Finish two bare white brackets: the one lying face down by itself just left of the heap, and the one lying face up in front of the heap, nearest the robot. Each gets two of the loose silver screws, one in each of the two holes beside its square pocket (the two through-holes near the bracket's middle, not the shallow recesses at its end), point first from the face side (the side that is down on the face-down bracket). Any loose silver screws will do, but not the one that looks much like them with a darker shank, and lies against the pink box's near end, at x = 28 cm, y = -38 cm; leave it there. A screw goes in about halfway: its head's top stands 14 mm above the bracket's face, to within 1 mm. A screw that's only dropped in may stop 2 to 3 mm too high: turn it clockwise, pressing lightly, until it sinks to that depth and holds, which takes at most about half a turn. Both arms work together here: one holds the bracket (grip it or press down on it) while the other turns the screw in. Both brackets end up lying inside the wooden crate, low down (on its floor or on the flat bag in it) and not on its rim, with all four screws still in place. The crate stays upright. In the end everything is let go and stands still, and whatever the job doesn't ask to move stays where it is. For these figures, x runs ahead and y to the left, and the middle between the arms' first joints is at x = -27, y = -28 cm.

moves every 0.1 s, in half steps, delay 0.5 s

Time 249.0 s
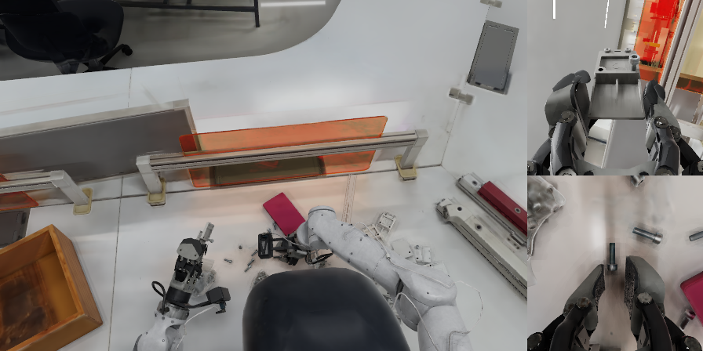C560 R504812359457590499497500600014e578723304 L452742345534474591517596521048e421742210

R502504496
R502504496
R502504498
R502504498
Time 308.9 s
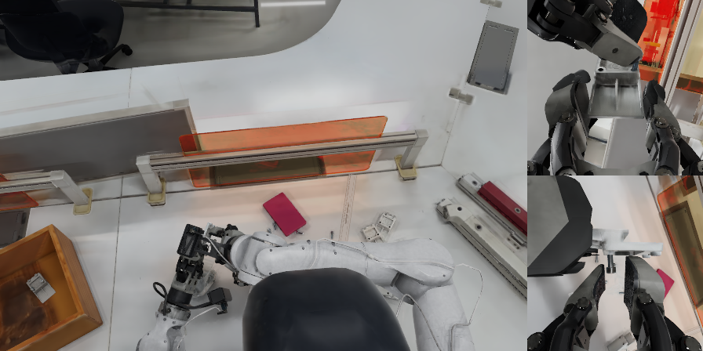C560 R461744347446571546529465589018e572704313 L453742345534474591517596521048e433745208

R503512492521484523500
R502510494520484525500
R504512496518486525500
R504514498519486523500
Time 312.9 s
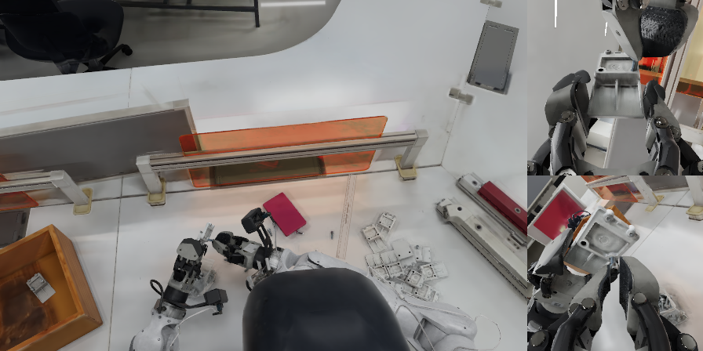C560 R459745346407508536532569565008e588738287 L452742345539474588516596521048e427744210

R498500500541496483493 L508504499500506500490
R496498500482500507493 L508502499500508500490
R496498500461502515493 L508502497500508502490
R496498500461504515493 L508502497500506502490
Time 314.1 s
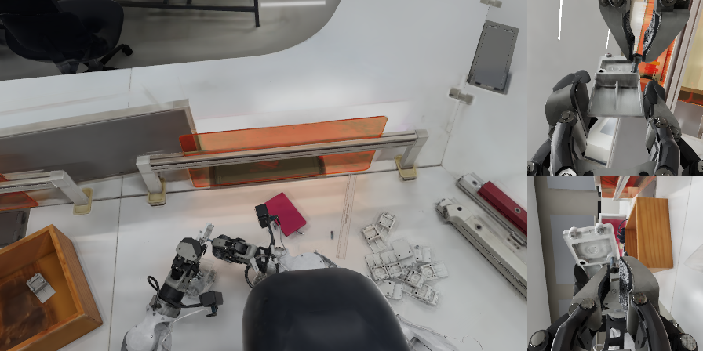C560 R459745345407508537508600499008e580747276 L453741345546473585516596522048e422744213

R500498504401512540493 L506504498
R500498504444508524493e440496462 L506504498e498498500
R502500504444508524493 L506502498
R500502502481502509493 L504504498496496498490
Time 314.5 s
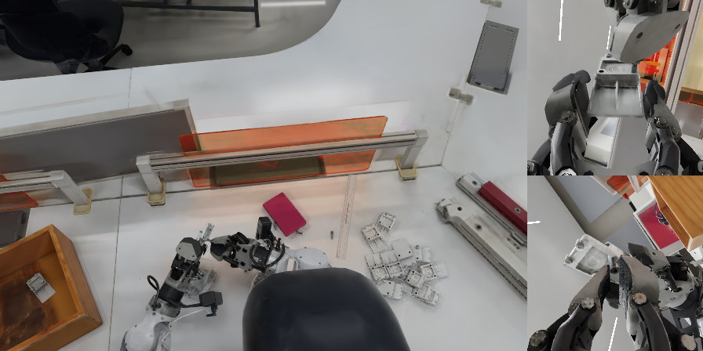C560 R458744345407509536482574435008e567753264 L453741345547473584516596522048e422744213

R498498500529498490493e552508529 L502502498496490496490
R500502496529504488493e567512522 L500504498496482496490
R502502494512512497493 L498504500494476494490
R500502494504508502493 L498504500496484496490
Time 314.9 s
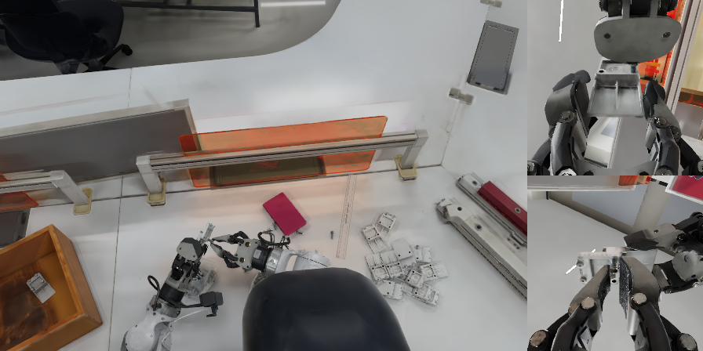C560 R458744346408509537465522409008e552753253 L453742345547473584516596522048e423744213

R498502494 L496504500498494498490
R496500496 L496504502
R496502496 L494504502
R496502496 L494502502
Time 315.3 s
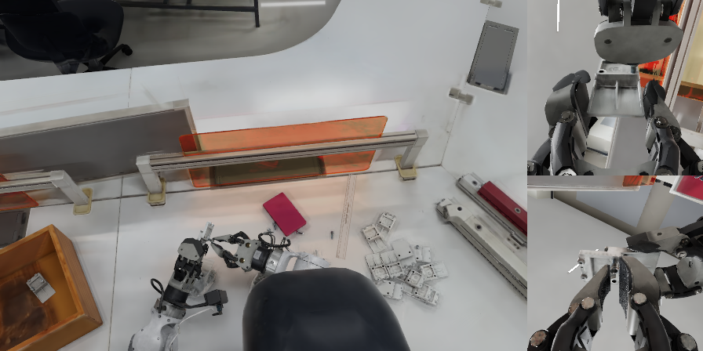C560 R459744346409508542462529412007e556754254 L453741345539474588516596522048e426744211

R496500496 L496504502
R496500496 L496504502
R496500496 L496502500
R496500496 L496502500
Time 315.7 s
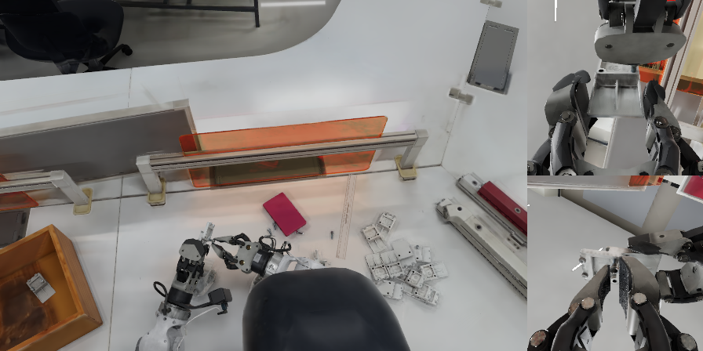C560 R459744346410506544460530413007e557754252 L454742345535474590516596521048e429745209

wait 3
R498500498500500500514
R498500498500500500512
R498498498500500500509
R504500504
R504500504
R504500504
R526500494
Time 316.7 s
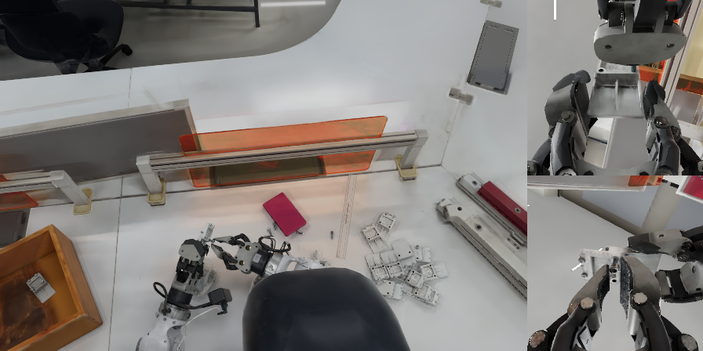C560 R458744345410507543460530413013e557754252 L453742345534474590516596521048e429744209

R547498483
R537502488541498479500
R514504497585494457500
R502502498602490449500
R500500496603490451500
R498500496603490451500
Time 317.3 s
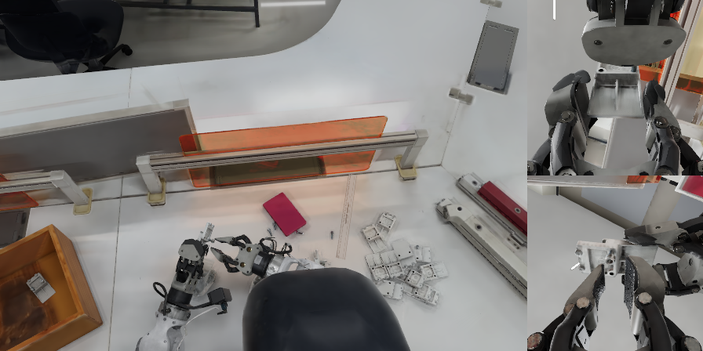C560 R461743343410506543460530413018e559754252 L453742345534474591516596521048e429744209

R498502496602490449500
R500500498601490451500e543474551
R500498498601490451500e535474544
R500500500599492452500
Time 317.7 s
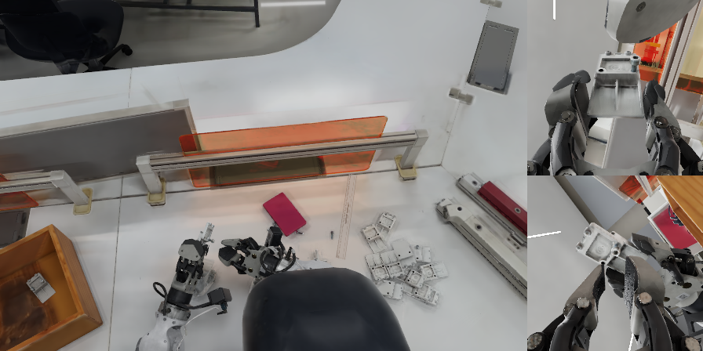C560 R464744343410506544478581445018e574754259 L453742345534474591516596521048e429744209

R500498500601492453500
R500500500601492451500
R500498498601490451500
R500498498601490451500
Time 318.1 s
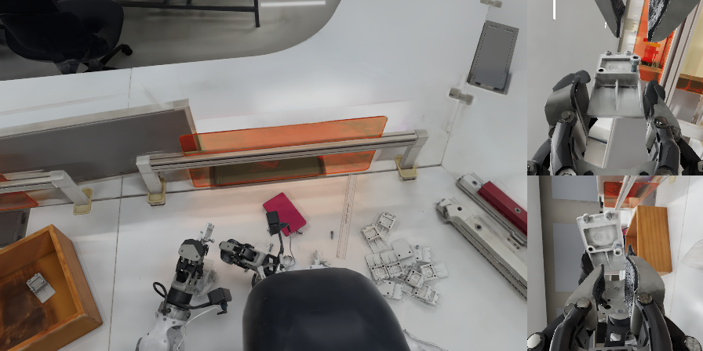C560 R464744342410506543514598517018e585748270 L453742345534474591516596521048e429744209

R500498500601492453500e516470531
R514504495563484460500e524470524
R529510490522478467500
R540514503512478469500
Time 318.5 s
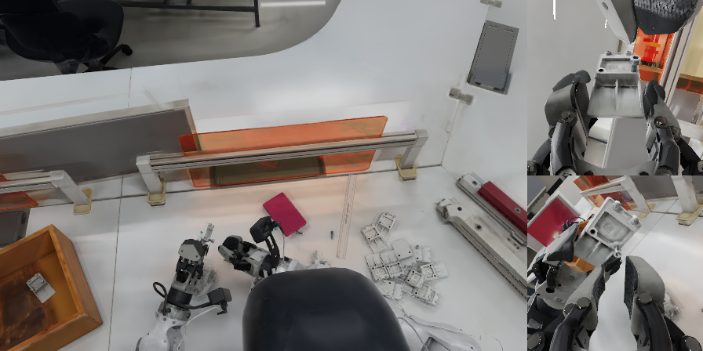C560 R464744343410506543540550576018e592742279 L453742345534474591516596521048e429744209

R540522507512476469500
R541536515514476467500
R543546523514478467500
R542554527512480467500
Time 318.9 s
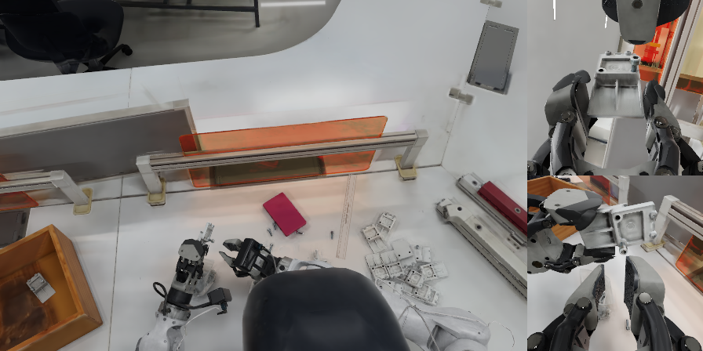C560 R466745341408512538537490593018e596735286 L453742345534474591516596521048e429744209

R540558529512480469500
R538564531512478469500
R534564532510480469500
R519540523507488480500e483496513
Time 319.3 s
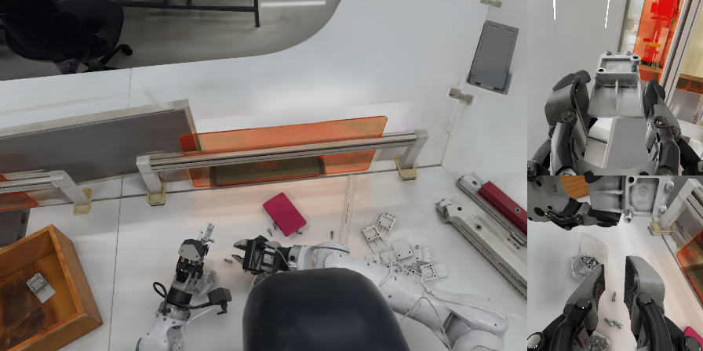C560 R473751341407530522515476596018e601727291 L453742345534474591516596521048e429744209

R517540521507488482500e479498513
R521556521508482476500
R519546521507486480500
R513546523507486480500
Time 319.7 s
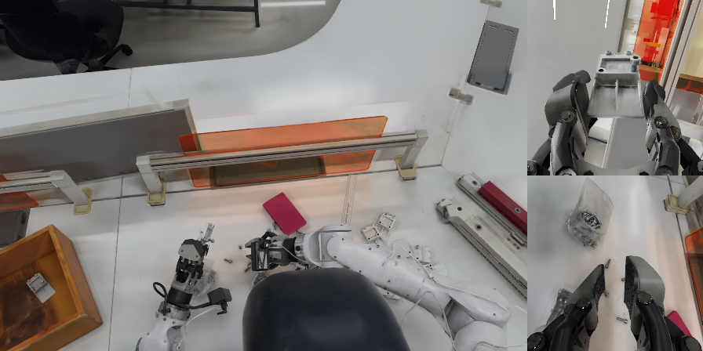C560 R481764346414549511493467594018e601722296 L453742345534474591516596521048e429744209

R515560521508482474500
R513546519507488480500
R509546519507486480500
R509560519508480474500e446470533
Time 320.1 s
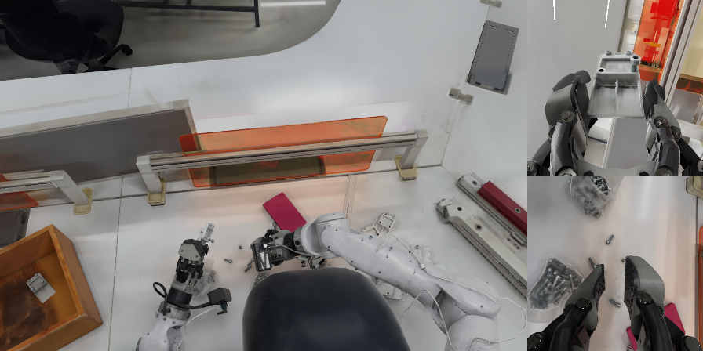C560 R484773350421561505478464591018e596720299 L453742345534474591516596521048e429744209

R505544516505486480500e458468529
R507538516507488480500
R505540514509486481500
R499540508507486480500
